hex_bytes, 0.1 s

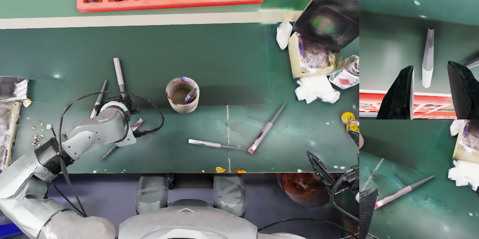R 267 510 10, -33 59 74, 91 0 41, 82. L -177 662 130, -10 87 49, -98 1 -20, 26. Camera 701, -4 99 11, 100 4 0

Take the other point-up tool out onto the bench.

8008008008008008000007E37F77B785989F773BA8
